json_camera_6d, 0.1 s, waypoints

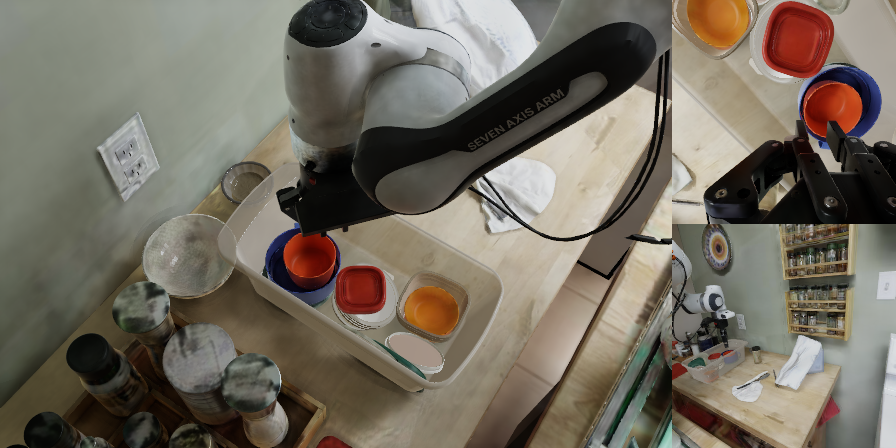R -4 0 859, 0 52 85, -97 22 -14, 25. Camera 869, 0 -52 -85
{"arm": {"position": [-0.004, 0.000, 0.859], "rotation": [0.259, 0.823, -0.506, -0.966, 0.219, -0.138], "gripper": 0.025}}

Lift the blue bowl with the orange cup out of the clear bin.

{"arm": {"position": [-0.002, 0.021, 0.898], "rotation": [0.263, 0.822, -0.505, -0.965, 0.223, -0.140], "gripper": 0.025}}
